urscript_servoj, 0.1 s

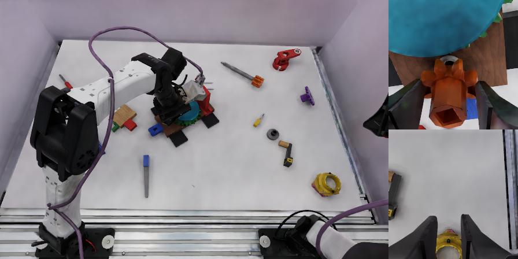R joints -41 69 74 -55 -25 -28, 258 -451 248, 71 -5 -70, -7 -100 1, 18. L joints -31 125 103 -56 9 35, 377 70 55, 9 -24 -97, -92 -39 1, 40. Camera -2 3 704, 46 -3 -89, 0 -100 3
servoj([-0.7163, 1.2062, 1.2841, -0.9643, -0.4435, -0.4847]) # right
rq_move(201) # right
servoj([-0.5487, 2.1889, 1.7961, -0.9768, 0.1610, 0.6090]) # left
rq_move(139) # left

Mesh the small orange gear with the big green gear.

rq_move(199) # right
servoj([-0.5472, 2.2018, 1.7761, -0.9387, 0.1653, 0.6070]) # left
rq_move(255) # left
